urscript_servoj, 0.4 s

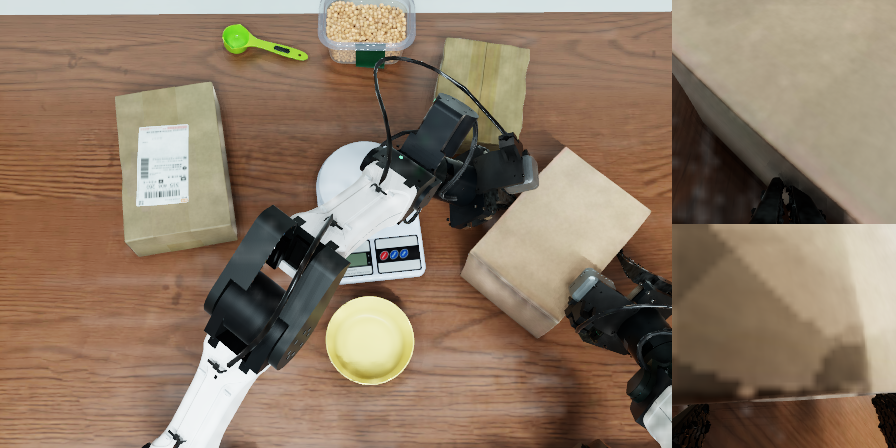R joints -35 73 11 19 -40 -83, 271 -316 71, 83 18 -53, 54 -51 67, 69. L joints -39 138 100 -11 43 34, 381 -200 75, -4 -84 -55, -100 2 4, 0. Camera 39 34 921, 35 2 -94, 0 -100 -2
servoj([-0.6072, 1.2741, 0.1896, 0.3308, -0.7025, -1.4530]) # right
rq_move(57) # right
servoj([-0.6846, 2.4052, 1.7520, -0.1938, 0.7527, 0.6020]) # left
rq_move(255) # left

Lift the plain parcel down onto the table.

servoj([-0.6329, 1.1785, 0.1993, 0.2533, -0.7001, -1.4718]) # right
rq_move(54) # right
servoj([-0.6778, 2.3656, 1.7421, -0.2304, 0.7939, 0.6070]) # left
